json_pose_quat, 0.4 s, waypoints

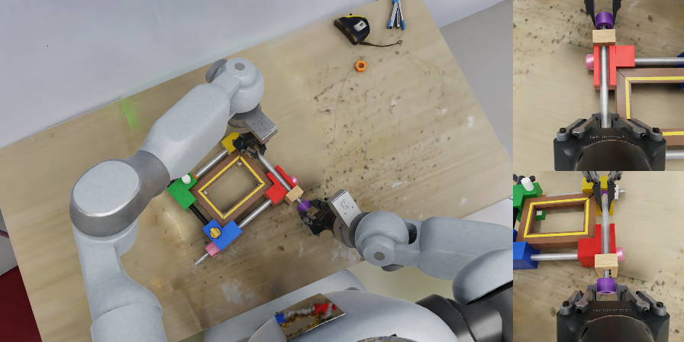R 262 -135 48, 46 21 -86, 27 -96 -9, 30. L 419 -92 46, -25 -7 -97, -27 96 0, 13. Camera 145 41 1239, 20 -9 -98, -42 -91 0
{"right": {"position": [0.262, -0.135, 0.048], "rotation": [0.077, -0.958, -0.119, -0.251], "gripper": 0.030}, "left": {"position": [0.419, -0.092, 0.046], "rotation": [0.129, 0.136, -0.982, 0.018], "gripper": 0.013}}

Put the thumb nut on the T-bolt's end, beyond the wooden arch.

{"right": {"position": [0.270, -0.135, 0.048], "rotation": [0.074, -0.957, -0.124, -0.250], "gripper": 0.000}, "left": {"gripper": 0.000}}
